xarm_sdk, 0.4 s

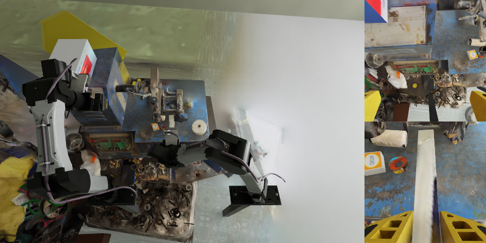R 255 54 291, 80 4 -59, 4 -100 -1, 26. L 275 351 576, 46 -2 -89, -1 -100 1, 94. Camera -163 -9 1193, 50 1 -86, 0 -100 -1
right.set_servo_cartesian([255.0, 54.0, 291.0, -179.4, -53.6, 1.9])
right.set_gripper_position(233)
left.set_servo_cartesian([274.9, 350.5, 575.6, 179.2, -27.1, -0.5])
left.set_gripper_position(850)

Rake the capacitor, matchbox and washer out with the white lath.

right.set_servo_cartesian([255.8, 58.0, 272.3, -182.2, -52.2, 4.5])
right.set_gripper_position(0)
left.set_servo_cartesian([275.0, 350.5, 575.8, 179.2, -27.1, -0.5])
